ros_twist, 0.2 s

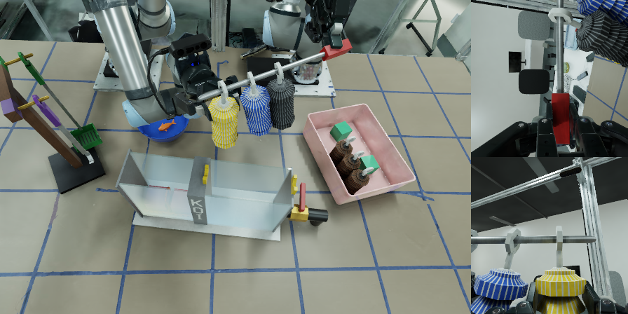R 555 12 419, 86 37 34, 41 -91 -3, 52. L 459 214 494, 94 10 -34, -33 -11 -94, 20. Camera 874 6 796, -50 7 -87, 2 100 7

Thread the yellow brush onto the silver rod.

right_twist: {linear: {x: -0.022, y: 0.049, z: 0.002}, angular: {x: 0.00, y: 0.00, z: 0.00}}
right_gripper: {position: 0.012}
left_twist: {linear: {x: 0.000, y: 0.000, z: 0.000}, angular: {x: 0.00, y: 0.00, z: 0.00}}
left_gripper: {position: 0.000}
